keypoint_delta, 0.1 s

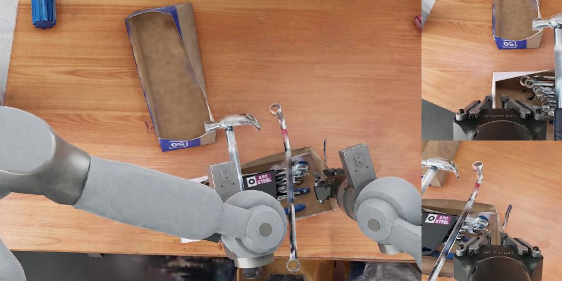R 207 1167 344, -16 88 45, 94 0 33, 16. L -47 1160 279, -35 89 31, 92 27 27, 15. Camera 1240, 0 94 33, 100 0 0

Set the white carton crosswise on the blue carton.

R497490508504498505494498502 L498494502495498499506501502
